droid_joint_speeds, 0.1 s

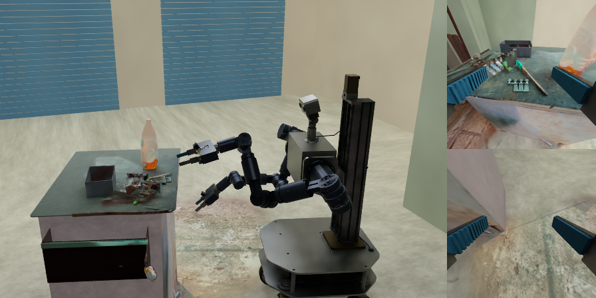R joints 112 -91 74 77 -10 -52 -157, 640 -417 -450, 75 0 -66, -4 -100 -4, 92. L joints -151 -117 134 -84 36 96 -43, 718 183 100, 96 13 -24, 13 -99 0, 92. Torso joints 227. Base. Camera 671 2028 820, -7 -94 -34, -100 8 0

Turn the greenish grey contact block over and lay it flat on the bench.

[0.00, 0.00, 0.00, 0.00, 0.00, 0.00, 0.00, 0.01, 0.30, 0.30, 0.26, -0.09, 0.11, -0.28, -0.39, 0.00, 0.000, 0.000, 0.000, 0.00]
